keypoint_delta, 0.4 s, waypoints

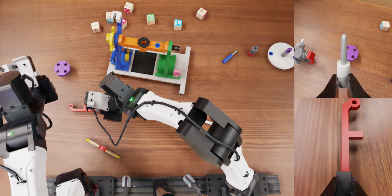R -172 853 220, -65 76 1, 4 2 100, 15. L -314 645 255, -24 61 75, 95 -1 31, 12. Camera 886, -1 95 30, 100 1 0

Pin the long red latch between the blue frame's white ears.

R498488501495496519494495489 L500500500489500496512500504
